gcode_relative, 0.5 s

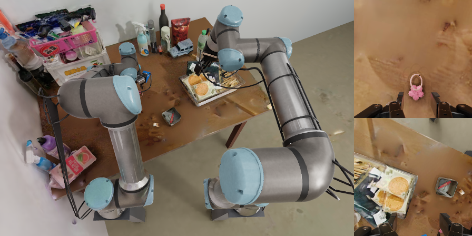R 500 -119 338, 18 18 -97, -71 70 0, 68. L 625 230 41, 0 0 -100, -57 82 0, 46. Camera -152 8 1055, 49 -1 -87, -2 -100 0

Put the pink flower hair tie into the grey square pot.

T2 G91 G1 X0.4 Y-0.3 Z-8.5 A0.0 B0.0 C0.0 S46.3
